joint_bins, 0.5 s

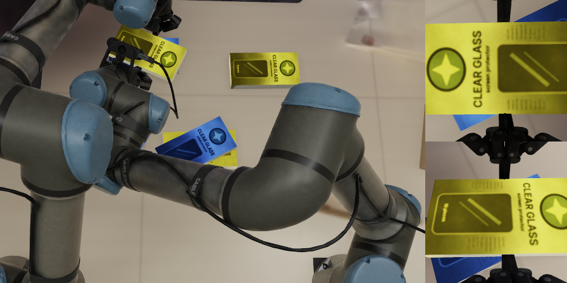R joints -23 -128 -90 -52 56 90, 532 115 42, 53 -25 -81, -41 -91 1, 0. L joints -106 -130 -76 -69 90 188, 638 68 55, -9 4 -99, 41 91 0, 0. Camera 1 -1 1236, 28 -6 -96, -1 -100 6

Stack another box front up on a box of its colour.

128 136 129 119 128 127 1 127 132 134 117 128 126 0
